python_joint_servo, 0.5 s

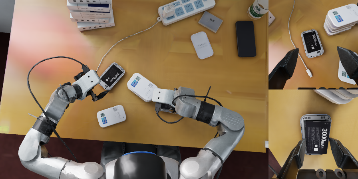R joints -60 -53 64 -22 30 76 42, 231 -134 33, -2 8 -100, 97 -25 -4, 48. L joints -46 76 -50 -6 -55 26 -34, 313 128 89, 36 -64 -68, -86 -50 1, 77. Camera 131 14 1115, 14 0 -99, -4 -100 0
right.servo_j([-1.048, -0.922, 1.119, -0.378, 0.522, 1.332, 0.726])
right.gripper.move(0.048)
left.servo_j([-0.811, 1.321, -0.866, -0.106, -0.961, 0.449, -0.600])
left.gripper.move(0.077)

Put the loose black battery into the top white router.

right.servo_j([-1.099, -0.924, 1.166, -0.298, 0.520, 1.267, 0.822])
right.gripper.move(0.034)
left.gripper.move(0.078)
